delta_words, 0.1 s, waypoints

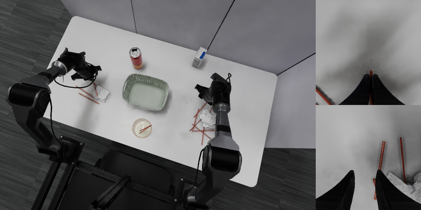R 223 865 226, 0 99 11, 80 7 -60, 24. L -349 916 347, 0 100 1, 93 -1 37, 2. Camera 945, 0 98 22, 100 0 0

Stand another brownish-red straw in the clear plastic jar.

R right 26 down 18 near 8 tipnear 6 cw 4 open 1 L right 60 up 50 near 20 tipaway 7 cw 16 tipright 2 close 2
